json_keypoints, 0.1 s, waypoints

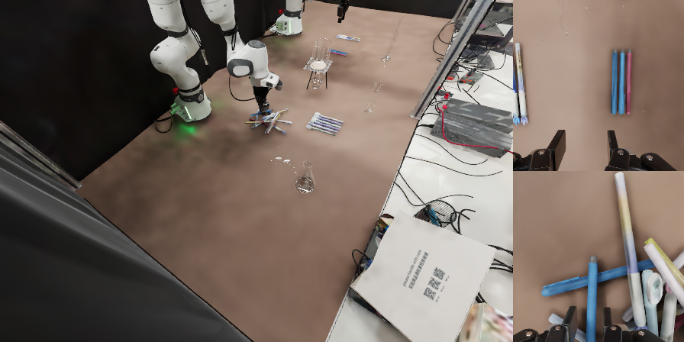R 303 -354 27, -1 0 -100, 84 -54 -1, 27. L 370 458 181, 0 0 -100, 2 -100 0, 43. Camera 886 -1148 840, -38 45 -81, 82 56 -8
{"right": {"points": [303.6, -354.3, 146.8, 283.0, -341.0, 26.9, 322.8, -366.7, 26.6]}, "left": {"points": [369.6, 458.0, 301.0, 370.4, 426.4, 181.0, 369.4, 489.8, 181.1]}}

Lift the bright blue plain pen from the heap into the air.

{"right": {"points": [307.6, -349.6, 145.9, 287.6, -335.6, 26.0, 327.0, -362.3, 25.8]}, "left": {"points": [369.8, 457.7, 301.1, 370.4, 426.0, 181.0, 369.0, 489.6, 181.1]}}
